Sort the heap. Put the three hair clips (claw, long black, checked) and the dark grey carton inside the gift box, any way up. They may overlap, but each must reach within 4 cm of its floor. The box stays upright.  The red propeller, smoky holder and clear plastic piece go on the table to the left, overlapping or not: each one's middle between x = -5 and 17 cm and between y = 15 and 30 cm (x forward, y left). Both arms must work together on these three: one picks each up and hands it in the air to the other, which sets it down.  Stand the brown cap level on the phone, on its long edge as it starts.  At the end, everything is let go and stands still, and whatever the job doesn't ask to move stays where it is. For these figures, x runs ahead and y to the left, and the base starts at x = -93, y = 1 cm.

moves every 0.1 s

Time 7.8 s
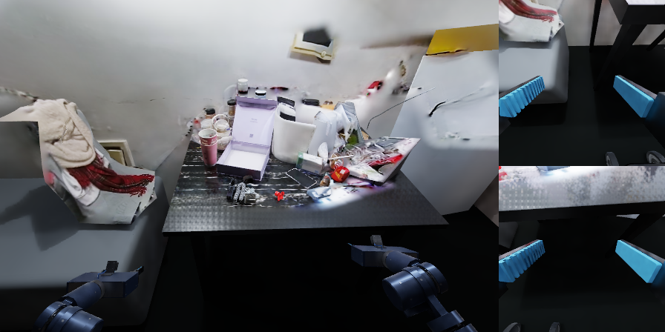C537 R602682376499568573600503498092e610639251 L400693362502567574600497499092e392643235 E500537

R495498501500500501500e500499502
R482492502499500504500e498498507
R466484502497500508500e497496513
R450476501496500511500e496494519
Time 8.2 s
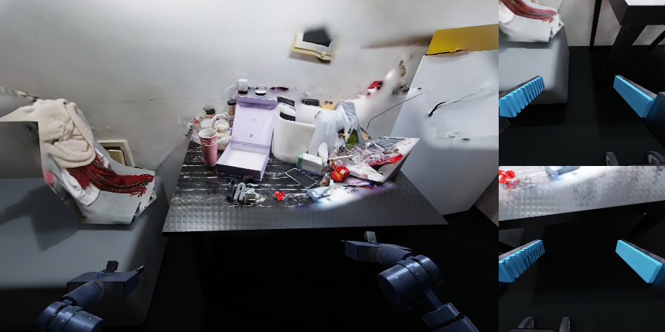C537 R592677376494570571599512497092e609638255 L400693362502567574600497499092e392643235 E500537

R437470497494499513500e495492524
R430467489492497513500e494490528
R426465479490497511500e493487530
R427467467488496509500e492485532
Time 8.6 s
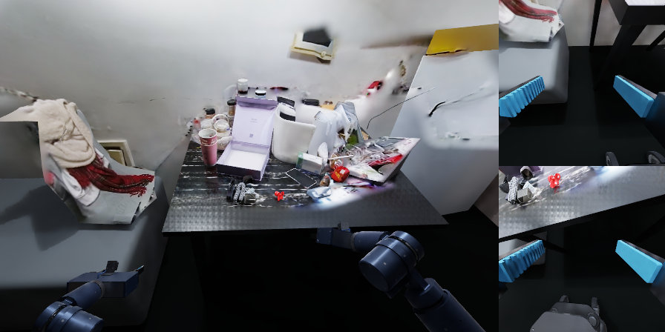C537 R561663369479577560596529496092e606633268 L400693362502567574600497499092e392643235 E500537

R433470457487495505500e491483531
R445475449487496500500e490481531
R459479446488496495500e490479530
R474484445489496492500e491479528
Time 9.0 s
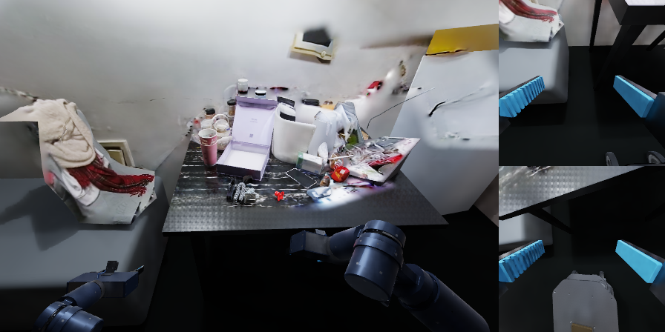C537 R540653346478588542596526495092e602625281 L400693362502567574600497499092e392643235 E500537

R489489448491497489500e492480524
R501491455494498487500e492481521
R509492463497498486500e492482517
R512493473499499488500e493485514
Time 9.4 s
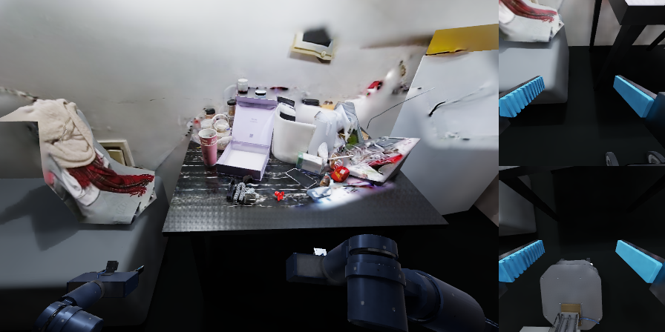C537 R541649328495594535600507495092e599617289 L400693362502567574600497499092e392643235 E500537

R511494482500500491500e495489510
R506497490500500495500e497493506
R501499497e498497502
hold
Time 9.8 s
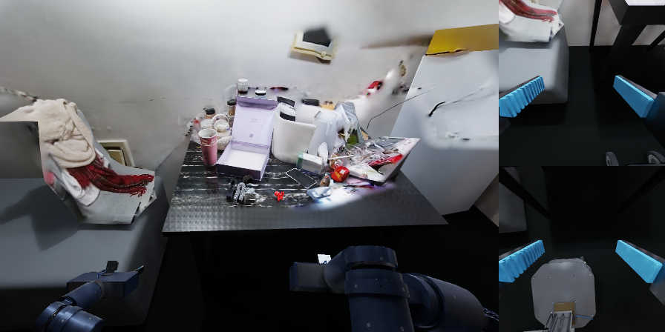C537 R544648324502594535600500495092e598614292 L400693362502567574600497499092e393643235 E500537

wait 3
L504497502e500500503
L515491509499503498500e501500512
L531481516498506495500e503499524
L547470520497509493500e504497534
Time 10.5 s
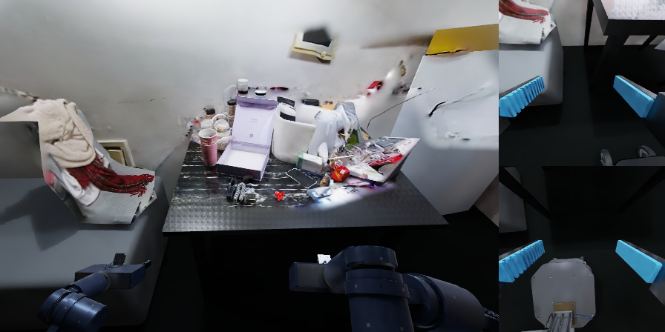C537 R544648324502594535600500495092e598614292 L409688366510569572599492493092e393642242 E500537

L562460520496514493500e506494542
L573450516496519493500e507490549
L581440507496524495500e507485552
L583434494497528497500e507480554
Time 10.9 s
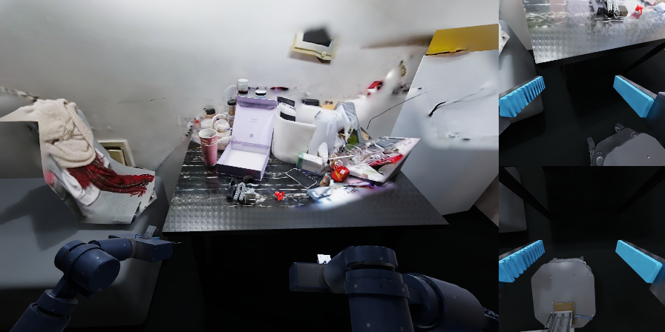C537 R544648324502594535600500495092e598614292 L442665370538571559591483463092e396637263 E500537

L579433480499532500500e507476552
L569435468500534504500e508471551
L556440459501535507500e508468547
L541448455503534509500e508468541
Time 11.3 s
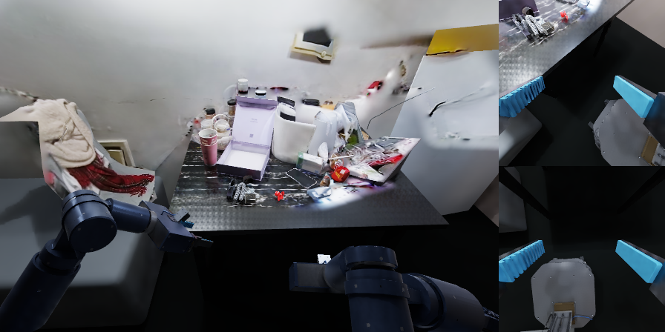C537 R544648324502594535600500495092e598614292 L470639355557575534561489422092e399625283 E500537

L526459456503530510500e507470534
L515469462503525510500e505473527
L507479472504518508500e504480519
L502488484502510505500e502489510
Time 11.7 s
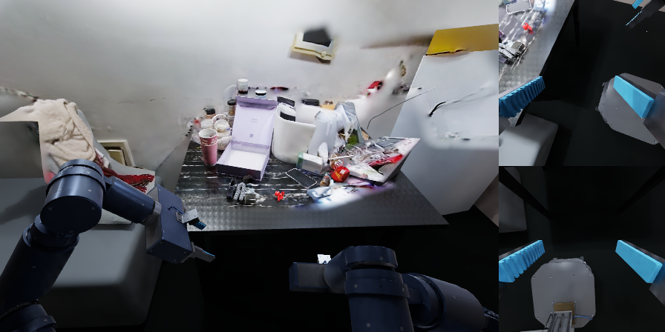C537 R544648324502594535600500495092e598614292 L476627341556581518533499406092e401616294 E500537

L500496494500504502500e501495504
hold
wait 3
B505500502
B510500504
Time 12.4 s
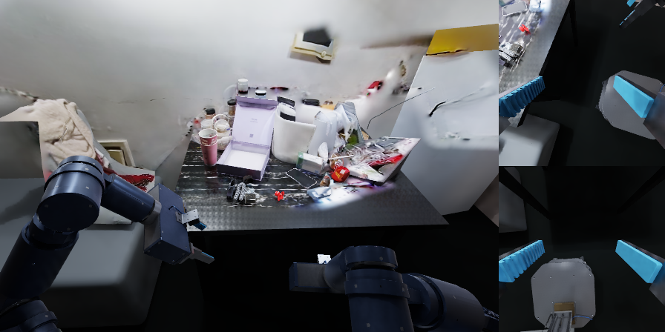C537 R544648324502594535600500495092e598614292 L476626340555582517530499405092e401614295 E500537

B514500504
B518500505
B519500505
B520499505
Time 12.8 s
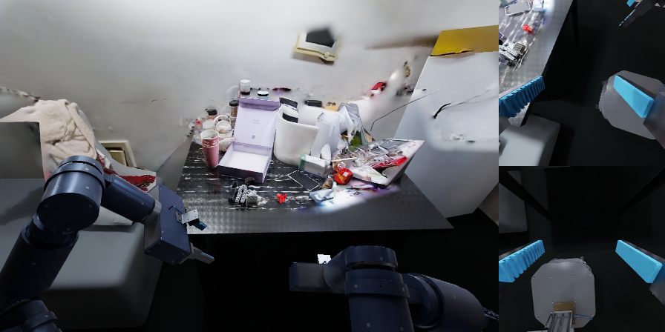C536 R542649327501594535600500496092e596615295 L474627342555582517531499405092e399615297 E500537

B520499505
B520499505
B520499505
B520499505
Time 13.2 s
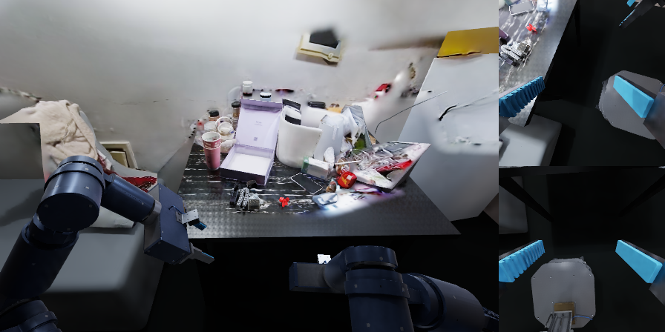C536 R545647321501594535600500495092e599613289 L477625336555582517531499405092e402613291 E500537

B520499505
B519499506
B519499506
B519499505
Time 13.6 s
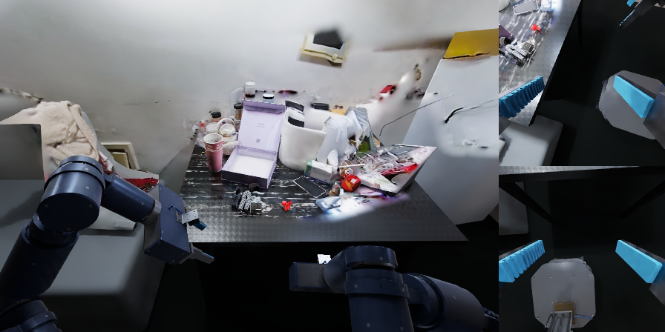C537 R545647322501594535600500495092e600614290 L478625337555582517531499405092e403613292 E500537

B520499505
B520499505
B520499505
B520499506
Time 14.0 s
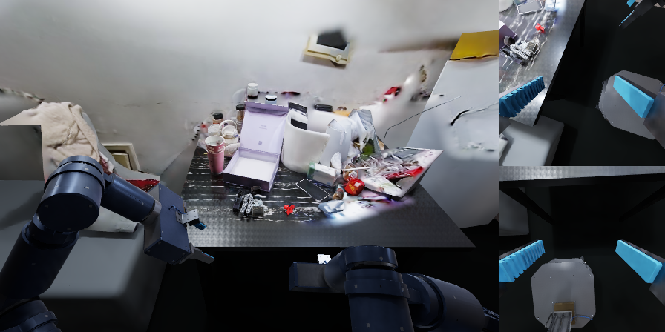C536 R544647324501594535600500496092e598614292 L476625339555582518532499405092e402614293 E500537

B520499506
B520499505
B520500505
B520500505
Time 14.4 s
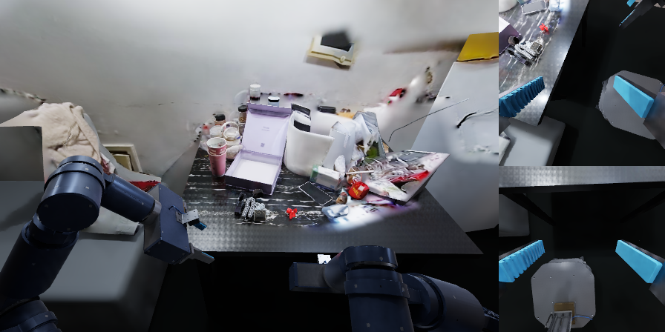C537 R541645322502594535600500494092e595611290 L473623338555582517530499405092e398611294 E500537

B519500505
B519500506
B519500505
B520500505
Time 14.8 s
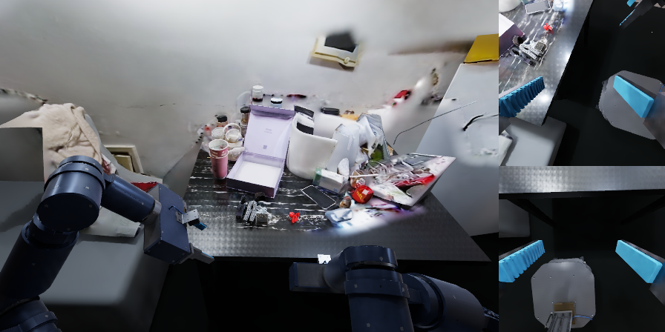C537 R542646323501594535600500497092e597612292 L474624338555582518532499405092e400612292 E500537

B520500505
B520500505
B520501505
B520501505
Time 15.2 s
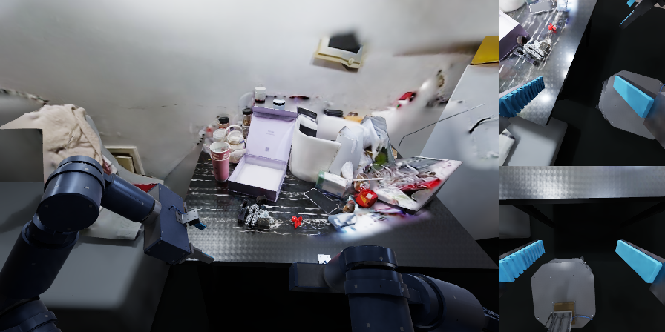C536 R545648324502594535600500495092e599614292 L477626340555582517530499405092e402614295 E500537

B520501506
B520501506
B520500505
B520500505
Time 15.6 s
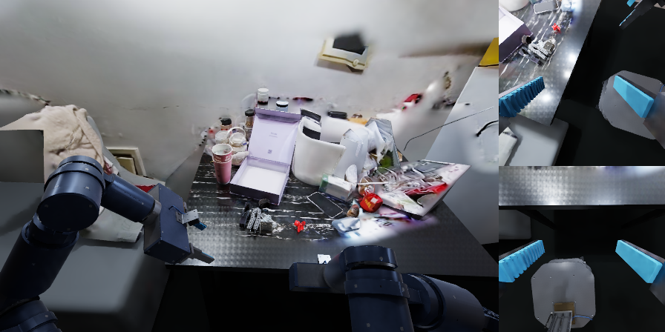C537 R544648323501594535600500495092e599614292 L477626339555582517531499405092e402614294 E500537

B520500505
B520500505
B520501505
B520501505
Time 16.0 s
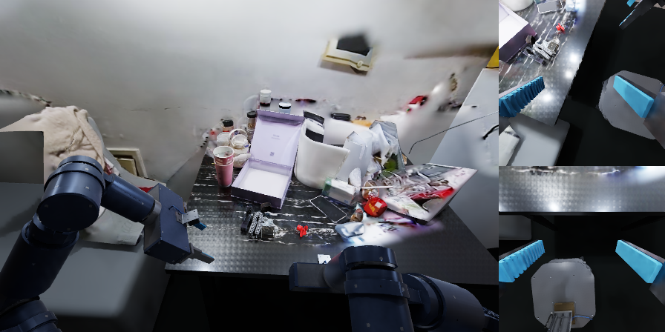C537 R544648324501594535600500496092e599614292 L476626339555582517531499405092e402614294 E500537

B519501506
B519501505
B519500505
B520500505
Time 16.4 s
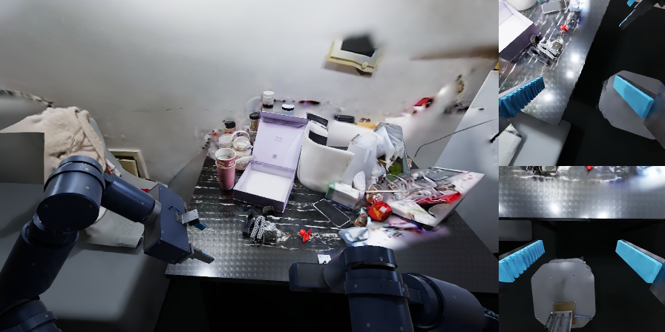C537 R544649324501594535600500496092e598615292 L476627338555582518532499405092e402615292 E500537

B520500505
B520501506
B520501506
B520501505
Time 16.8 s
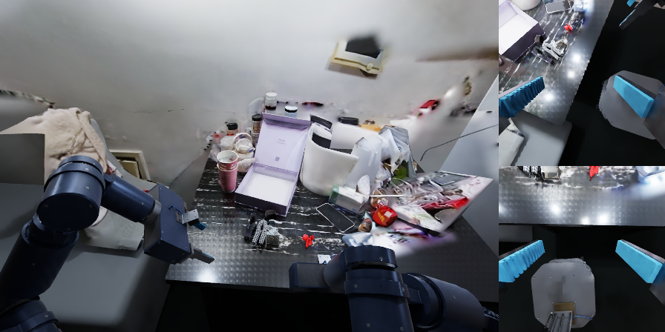C536 R546644326501594535600500496092e601611294 L478622341555582518531499405092e404610295 E500537

B520501505
B520500505
B520500505
B520500505
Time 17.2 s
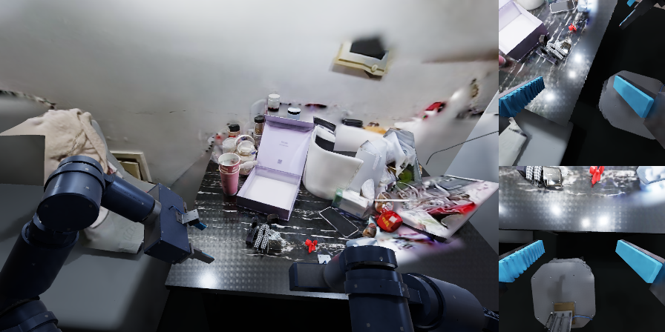C537 R546647323502594535600500494092e599613290 L478625339555582517530499405092e403613295 E500537

B520501505
B520501506
B520501506
B520500505
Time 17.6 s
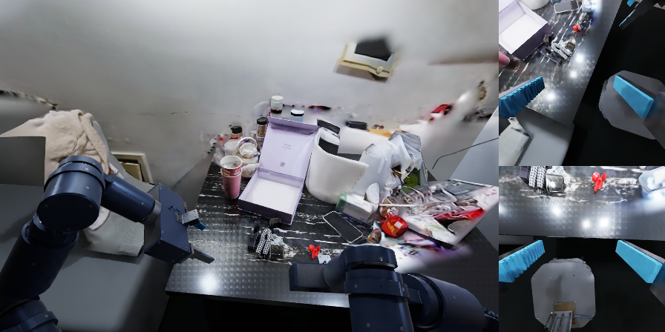C536 R545650324501594535600500496092e599616292 L477628339555582518531499405092e402616293 E500537

B520500505
B520500505
B520501505
B520501505
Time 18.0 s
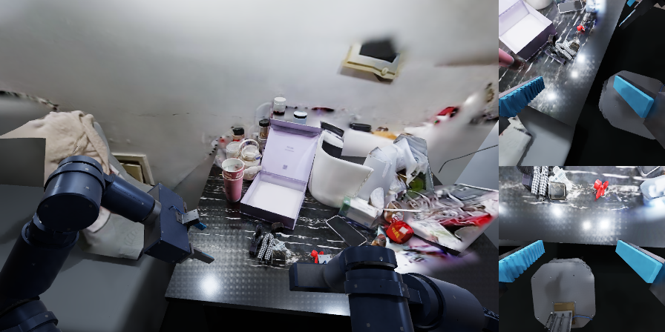C536 R544648324501594535600500497092e599614294 L476626339555582518533499405092e402614292 E500537

B520501505
B519500506
B519500505
B519500505
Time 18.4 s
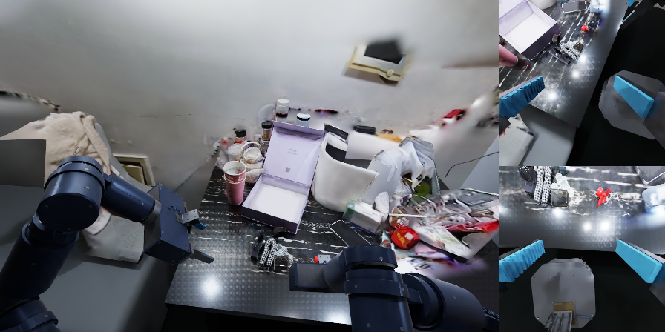C537 R543647324501594535600500496092e598614293 L475625339555582518532499405092e401614294 E500537

B520501506
B520501506
B520501505
B520500505
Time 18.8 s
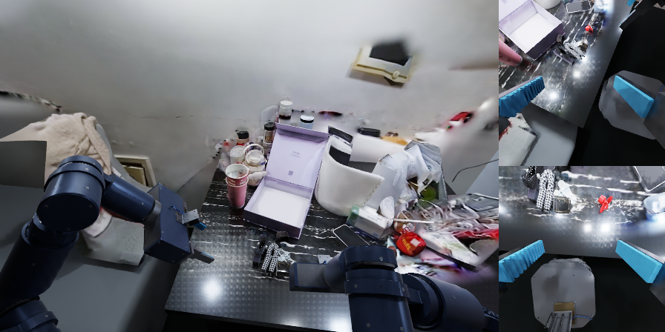C537 R543649324502594535600500494092e596615292 L475627340555582517530499405092e400615296 E500537

B520500505
B520500505
B520500505
B520501505
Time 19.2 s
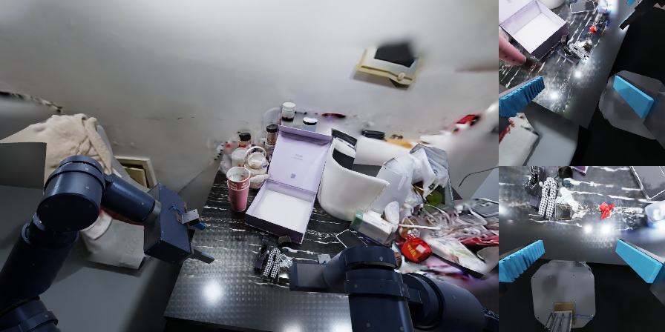C537 R543647324501594535600500496092e597613293 L475625340555582517531499405092e401613294 E500537

B520501505
B520501506
B520501506
B520500506
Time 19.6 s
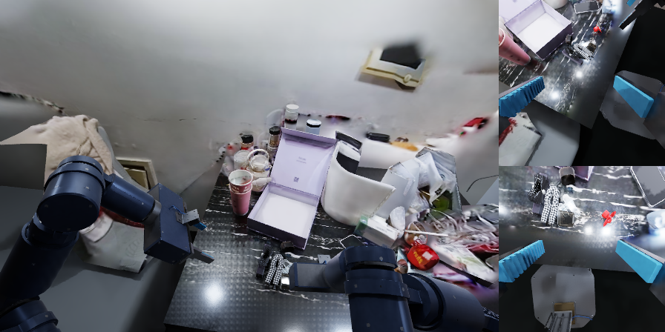C537 R545646327501594535600500497092e600612295 L477624341555582518532499405092e403612295 E500537

B520500505
B520500505
B520500505
B520501505
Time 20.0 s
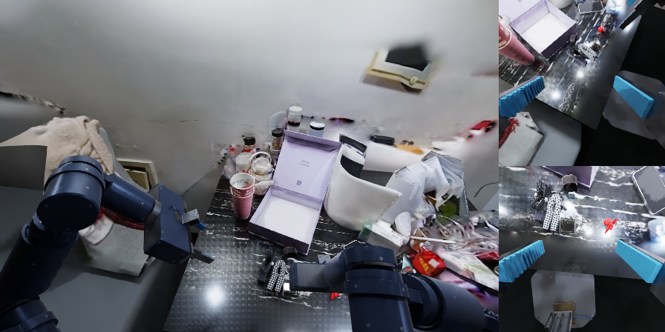C537 R543648323501594535600500496092e597614292 L475626339555582517531499405092e401614293 E500537

B520501505
B520501505
B520500505
B520500505
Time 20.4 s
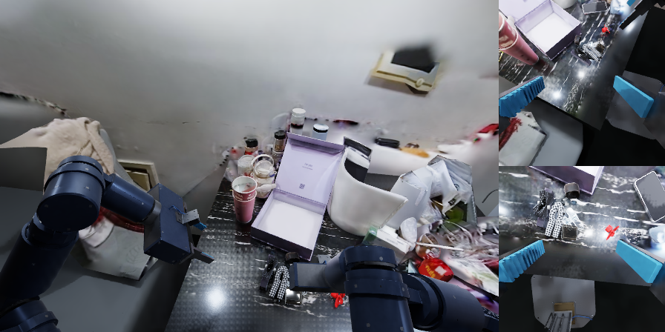C537 R545647324501594535600500497092e600614293 L477625338555582518532499405092e403614292 E500537

B520500506
B520500505
B520501505
B520501505
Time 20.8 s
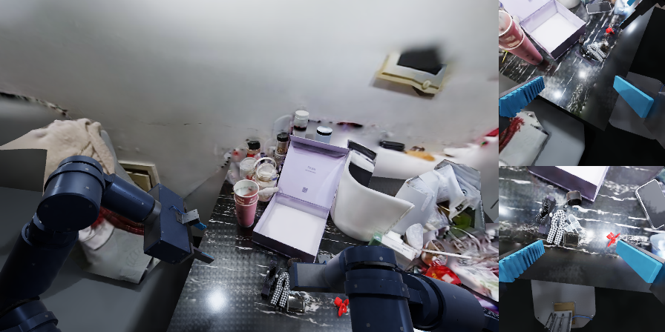C536 R540649325502594535600500495092e593615292 L472627341555582517530499405092e397615296 E500537

B520501505
B520500506
B520500506
B520500505
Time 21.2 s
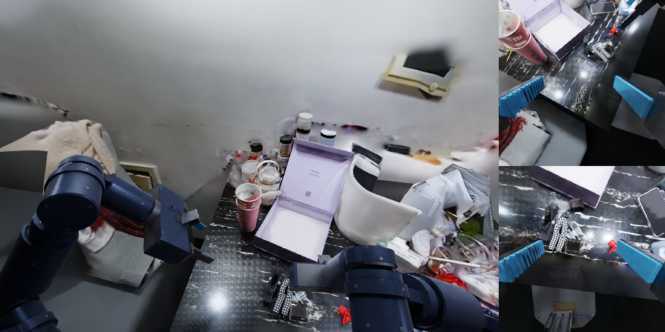C537 R543647324502594535600500495092e597613292 L475625340555582517531499405092e401613295 E500537

B520500505
B519501505
B514501504
B510501503
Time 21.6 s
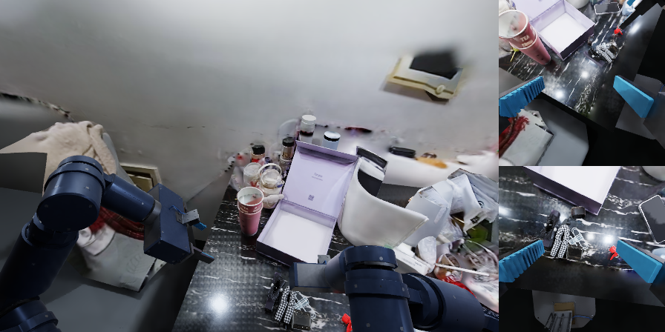C537 R546648324501594535600500497092e600615292 L477626338555582518532499405092e404614291 E500537

B505501502
hold
hold
hold
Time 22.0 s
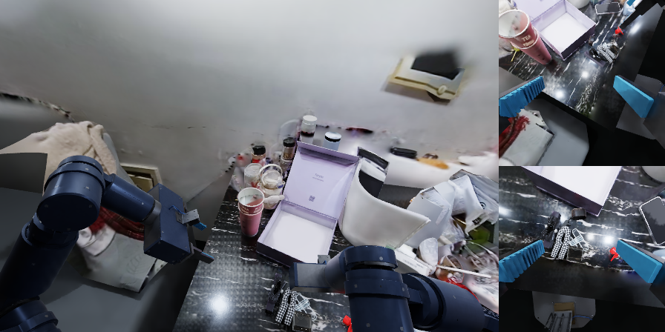C537 R546648323501594535600500497092e600615292 L478626338555582518532499405092e404614291 E499540

E440623
E440623
E480576
E499519
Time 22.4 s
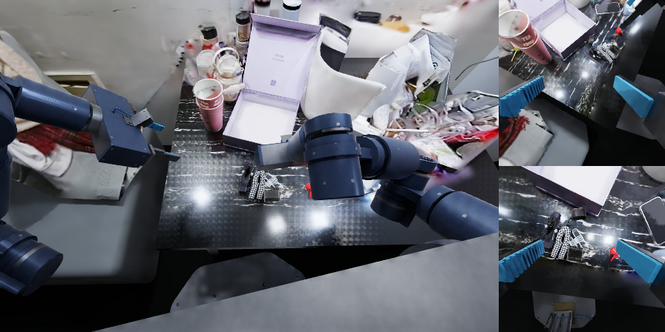C561 R521640333494594534599500516092e580606313 L451618334550582528550499413092e387606274 E488562

hold
hold
Re499499500
R498501501499504501500e498499500
R496502502498508503500e497500500
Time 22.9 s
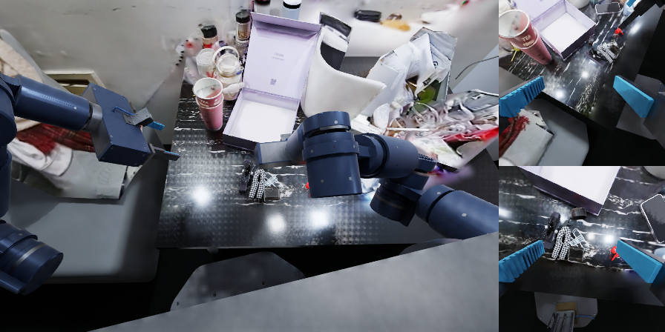C562 R524639326494594534599502512092e584605306 L455617327550582528550499413092e391605268 E488562

R494503502497511504500e497500499
R492505502497515505500e496500499
R491506503496518507500e497500499
R490507504495520508500e497501498
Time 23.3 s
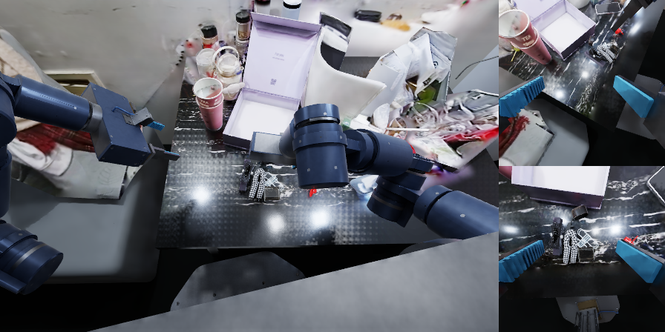C562 R520642327493595530598511486092e582605305 L455617327550582528550499413092e391605268 E488562

R489507504495522508500e495501498
R488508505494524508500e494500498
R487509505493526508500e493500498
R487510504493527508500e493500498
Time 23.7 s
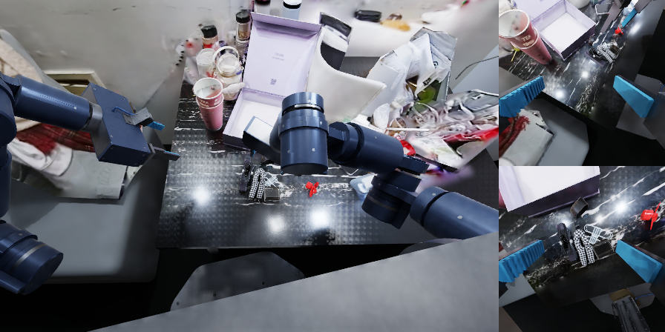C562 R515645329492597524583520448092e580605304 L455617327550582528550499413092e391605268 E488562

R487510504493528508500e494501497
R487510505493529508500e493501497
R488511504492529507500e494500497
R488511504492528507500e494500498
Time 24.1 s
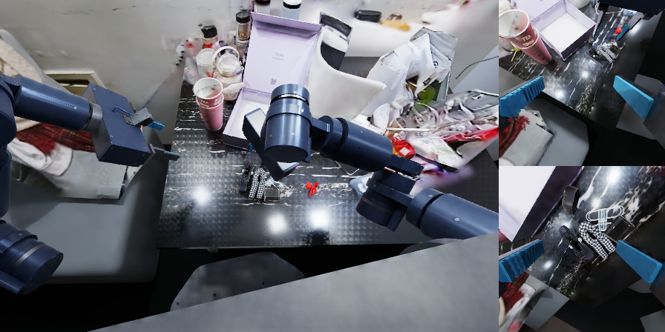C562 R510650331489598517548520415092e577605303 L455617327550582528550499413092e391605268 E488562

R488511504493527507500e494501497
R490511503492527505500e494500497
R490510502492526505500e493499498
R490510502493523504500e495500497
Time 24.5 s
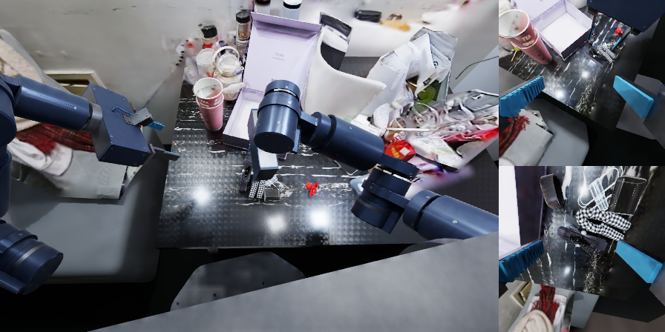C562 R505655333487599510508511401092e574606302 L455617327550582528550499413092e391605268 E488562

R492509502494521503500e495500498
R493508501494519503500e496501498
R494507501495516503500e497501498
R495505501496513502500e497500498
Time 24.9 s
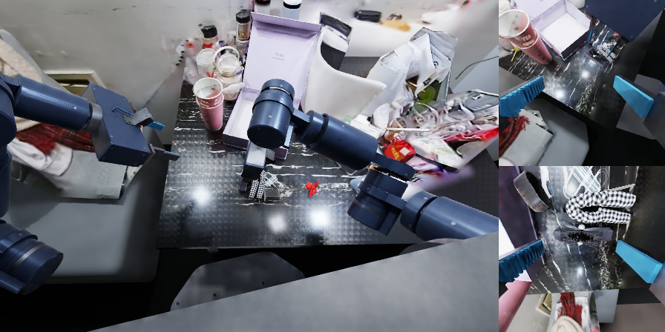C562 R502658333485599506480503402092e572606301 L455617327550582528550499413092e391605268 E488562

R497504501497509501500e498500499
R498503500498505501500e499500499
Re500500500
hold
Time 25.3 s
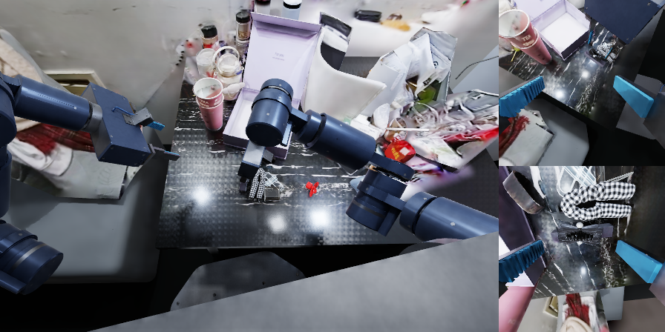C562 R501659334484599505474500404092e572606301 L455617327550582528550499413092e391605268 E488562

hold
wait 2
R501506501
R501512501
R501508500500501500500
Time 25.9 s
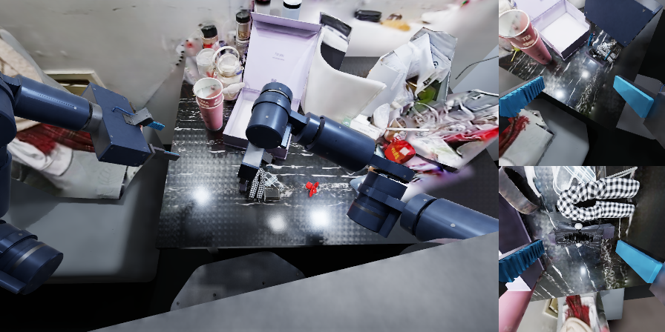C562 R501662333483598504473499404092e572607300 L455617327550582528550499413092e391605268 E488562

R501508500
R500512500
R500508500
R500508500
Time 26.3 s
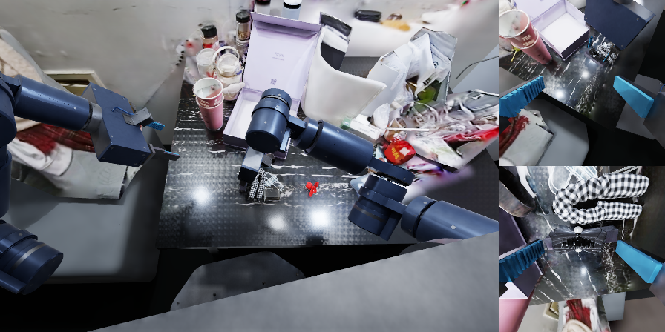C562 R501665333483598504472499404092e573608299 L455617327550582528550499413092e391605268 E488562

R500512500
R500508500
R500505500
R500505500
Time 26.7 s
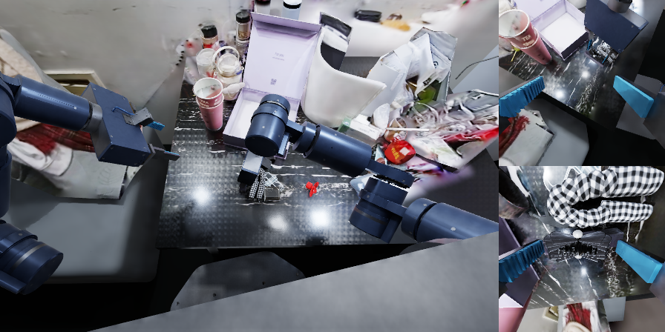C562 R501669333483598504472499404092e573609299 L455617327550582528550499413092e391605268 E488562

R500503500500500499495
R500501500500500499495
R500500500500500500492
R500500500501500500492
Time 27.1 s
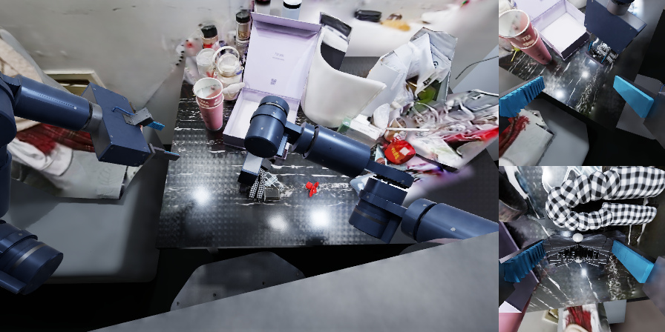C562 R501670333484599504472500404081e573609298 L455617327550582528550499413092e391605268 E488562

R501500500501500500492
R501500500500500500492
R500500500500500500492
R500500500500499500492
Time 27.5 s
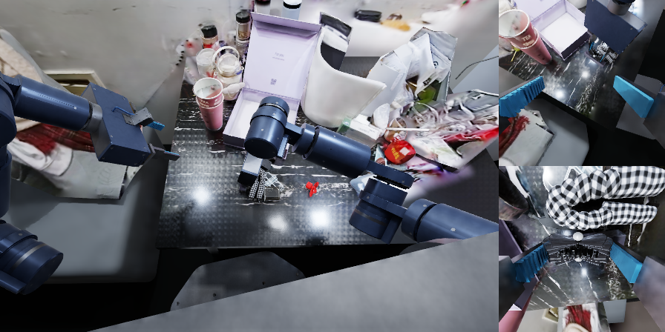C562 R501670333484599505472500404067e573609298 L455617327550582528550499413092e391605268 E488562

R500500500500500500492
R500500500500500500492
R500500500500500500492
R500500500500500500492
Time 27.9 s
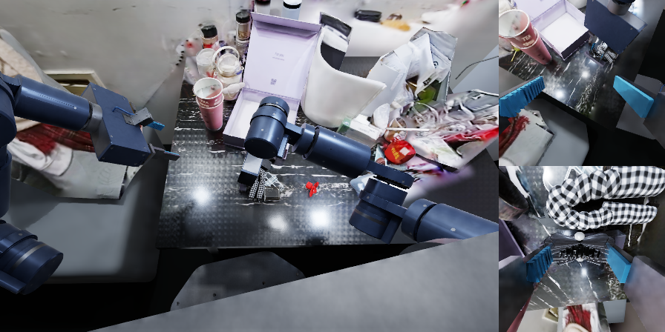C562 R501670333484599505472500404054e573609298 L455617327550582528550499413092e391605268 E488562

R500500500500500500492
R500500500500500500492
R500500500500500500492
R500500500500500500495
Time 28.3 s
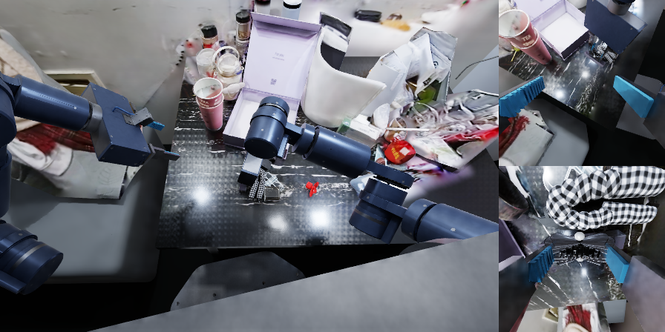C562 R501670333484599505472500404053e573609298 L455617327550582528550499413092e391605268 E488562

R500500500500500500506
R500494501
R500487500
R500488500
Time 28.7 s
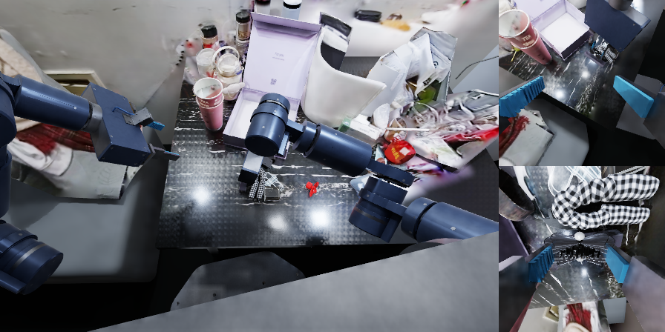C562 R502667334484599505472501404053e573608299 L455617327550582528550499413092e391605268 E488562

R500489500
R500487500
R500488501
R500488500
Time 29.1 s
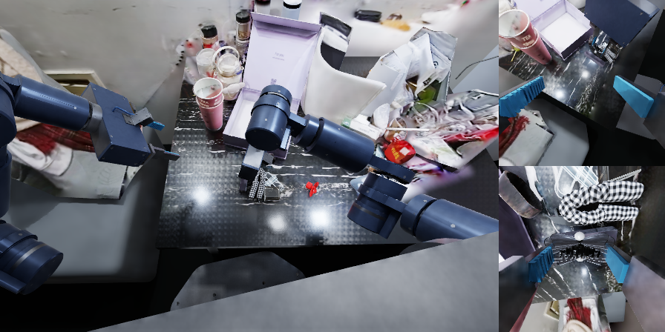C562 R502662334485599505472501404053e572607300 L455617327550582528550499413092e391605268 E488562

R500487500
R499489500
R499488500
R500486500
